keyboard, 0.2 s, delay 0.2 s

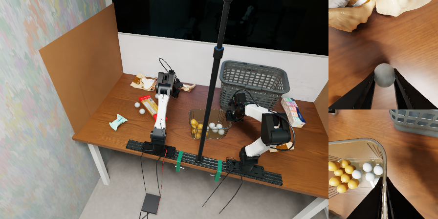R 413 901 899, -13 85 52, 99 13 3, 7. L 93 996 1249, 27 90 34, 73 4 -68, 34. Camera 1022, 0 68 74, 100 0 0

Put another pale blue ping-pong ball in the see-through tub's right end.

R> d1 x7 L> d11 r29 s22 k1 x7
